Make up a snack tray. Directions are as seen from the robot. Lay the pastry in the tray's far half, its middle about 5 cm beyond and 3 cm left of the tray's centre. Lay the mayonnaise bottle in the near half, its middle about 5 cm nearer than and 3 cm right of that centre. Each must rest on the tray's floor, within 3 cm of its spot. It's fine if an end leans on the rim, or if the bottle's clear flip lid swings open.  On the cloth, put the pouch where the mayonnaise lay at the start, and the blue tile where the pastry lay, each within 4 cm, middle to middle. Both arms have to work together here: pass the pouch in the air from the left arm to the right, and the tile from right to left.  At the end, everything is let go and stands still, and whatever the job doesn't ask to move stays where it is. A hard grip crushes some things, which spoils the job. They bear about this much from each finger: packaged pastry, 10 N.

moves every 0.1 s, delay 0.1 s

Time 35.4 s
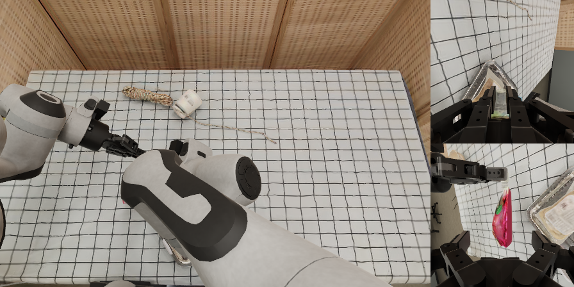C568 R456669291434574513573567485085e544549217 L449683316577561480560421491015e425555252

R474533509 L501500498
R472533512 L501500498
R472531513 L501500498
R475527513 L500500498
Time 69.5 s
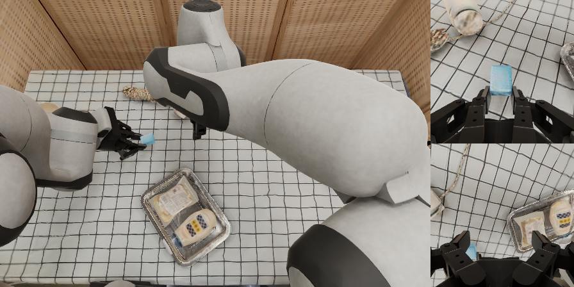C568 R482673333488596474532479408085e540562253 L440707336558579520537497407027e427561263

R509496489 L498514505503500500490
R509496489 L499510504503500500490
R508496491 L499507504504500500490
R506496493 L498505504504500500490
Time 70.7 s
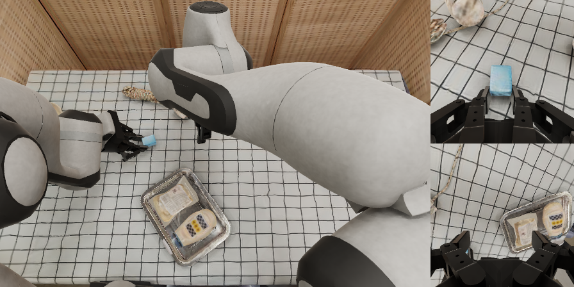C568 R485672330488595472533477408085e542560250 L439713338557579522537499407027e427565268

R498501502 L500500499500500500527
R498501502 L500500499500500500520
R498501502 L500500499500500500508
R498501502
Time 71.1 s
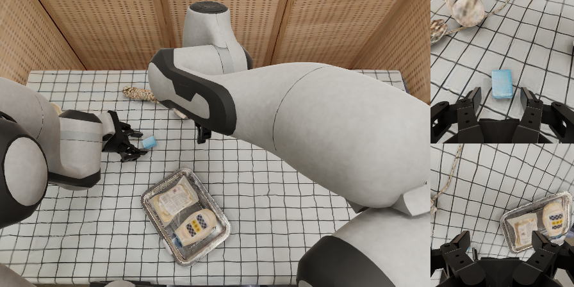C568 R485672330488595472533477408085e542561250 L439713338557579522537500407054e426565268

R498501502
R498501502
R498501502
R498501502
R498501502
R498501502
R499501502
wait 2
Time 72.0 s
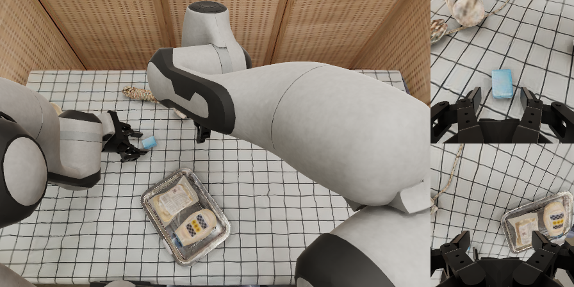C568 R484672330487595472533477408085e541561251 L439713338557579523537500407054e426565268

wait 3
L498497499
L497494499
L491481496500500500531
L485468494500500500531
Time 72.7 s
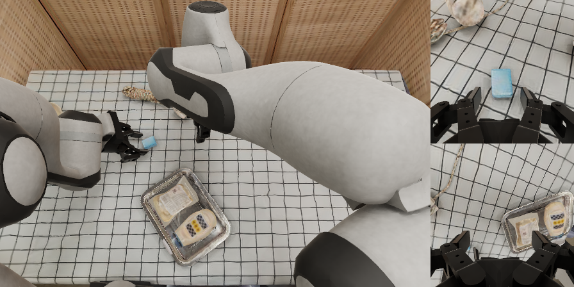C568 R484673331487595472533477408085e541561251 L439713337557579523537500407055e426564267

L479453490500501500530
L475440486499500499518
L478439484499500498506
L482442483
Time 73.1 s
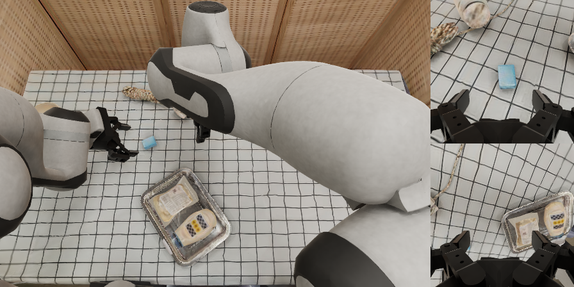C568 R484673331487595472533477408085e541561251 L433705337556579524537502407085e425560262

L489455483498500498500
L494466484497500498500
L498477486496500498500
L500485488496500498500
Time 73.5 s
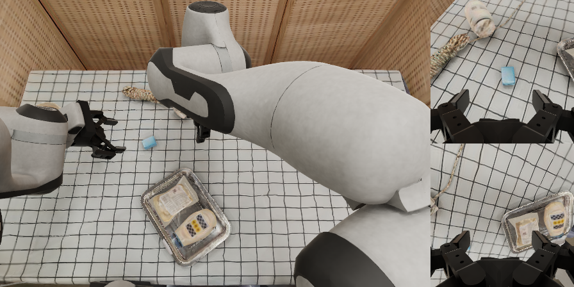C568 R484673331487595472533477408085e541561251 L427692335556579526537503407085e425555251

L501489490496500499500
L502491491496500499500
L502491491496500499500
L502491492496500499500
L502491492496501499500
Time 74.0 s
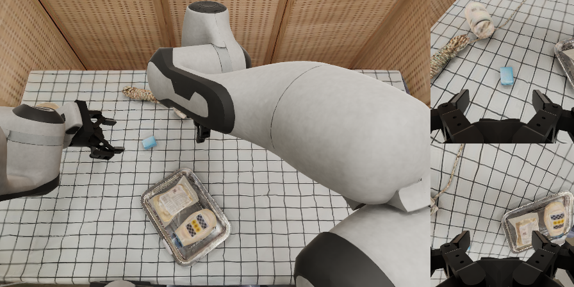C568 R484673331487595472533477408085e541561251 L427692334557579525537502407085e425554249

L501491493497500499500
L501493495
L501496497
L502499498
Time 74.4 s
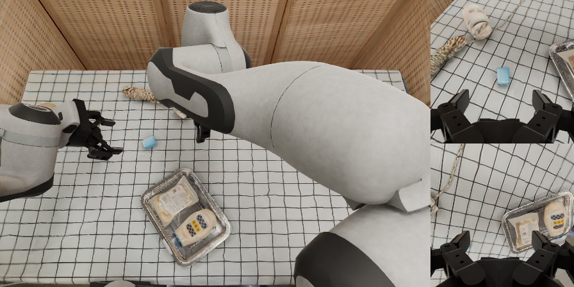C568 R484673331487595472533477408085e541561251 L427689333557579523537500407085e425553247

L502502500
L501503501
L500503502
L499502502
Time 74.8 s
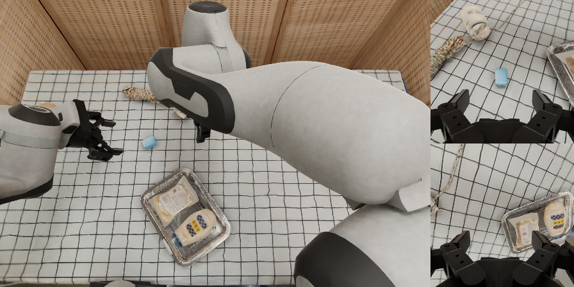C568 R484673331487595472533477408085e541561251 L428689332558579523537500407085e426553246

L498502502
L498502502
L499502502
L499502502
L499502502
L499502502
L499502502
L499502502
L499502502
L499502502
L499502502
L499502502
L499501502
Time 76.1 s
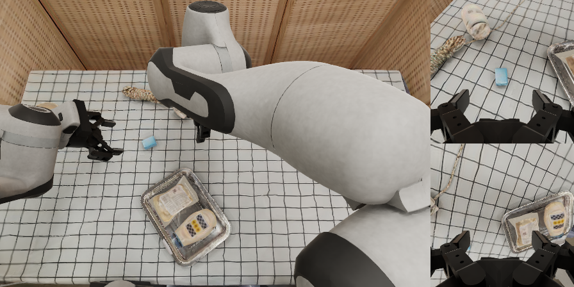C568 R484672331487595472533478408085e541561251 L428689332557579522537499407085e425553247

hold
hold
hold
hold
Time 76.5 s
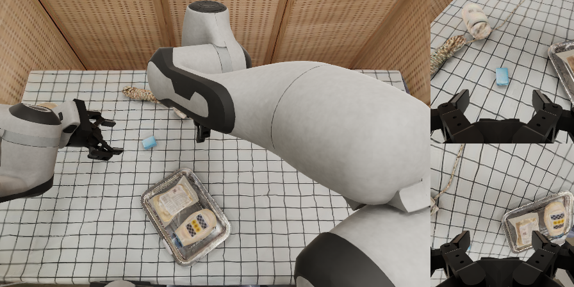C568 R484672331487595472533478408085e541561251 L428690333557579522537499407085e425553247

done
